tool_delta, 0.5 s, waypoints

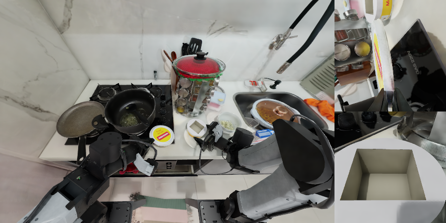R 187 531 263, -64 35 69, 72 -5 69, 98. L -63 435 173, 62 49 61, -32 87 -37, 8. Camera 554, 1 80 60, 100 -1 0

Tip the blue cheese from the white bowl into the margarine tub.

R505493453505493505501 L503528488482505498492
